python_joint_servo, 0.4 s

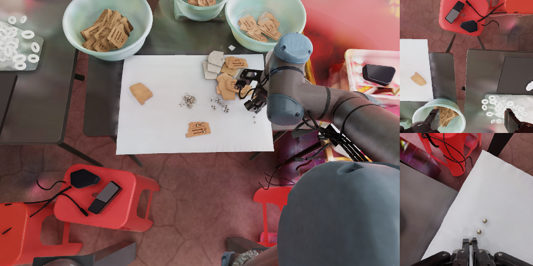R joints 78 -73 119 -135 -90 -39, 510 -278 38, 0 0 -100, -46 89 0, 6. L joints 73 -126 113 -102 -81 -15, 374 373 418, 45 2 -89, -2 100 1, 87. Camera 178 -44 768, 32 -5 -95, -3 -100 4
right.servo_j([1.361, -1.280, 2.079, -2.357, -1.575, -0.674])
right.gripper.move(0.006)
left.servo_j([1.277, -2.193, 1.964, -1.779, -1.417, -0.270])
left.gripper.move(0.087)

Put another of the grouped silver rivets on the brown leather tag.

right.servo_j([1.362, -1.299, 2.068, -2.332, -1.575, -0.674])
right.gripper.move(0.000)
